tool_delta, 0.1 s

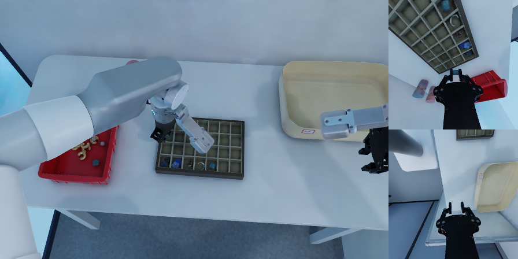R 353 593 231, 0 100 0, 7 0 100, 29. L -79 772 370, -7 100 5, -56 0 -83, 17. Camera 862, 0 89 45, 100 0 0

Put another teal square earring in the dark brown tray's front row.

R500500500500500500501 L610469512499505505495
